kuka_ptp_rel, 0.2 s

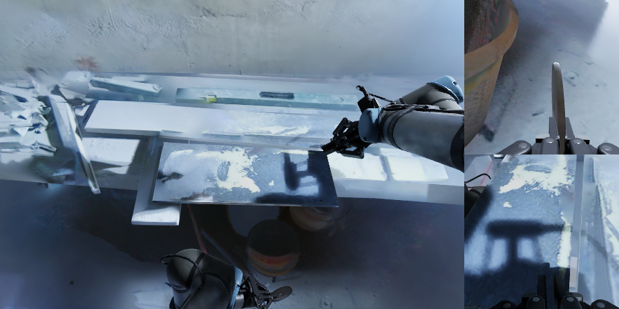R joints -90 -117 -108 -56 137 -104, 533 -239 797, -11 76 -64, 99 14 -1, 11. L joints -112 -231 -55 56 43 19, 210 -142 118, 14 -86 -49, -89 -32 32, 7. Camera 80 0 1477, 53 5 -85, 5 -100 -3

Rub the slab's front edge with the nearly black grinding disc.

R: GRIP(10.9)
L: PTP_REL {A1 -8.28, A2 8.21, A3 -13.09, A4 5.84, A5 13.09, A6 -10.89}
L: GRIP(0.0)
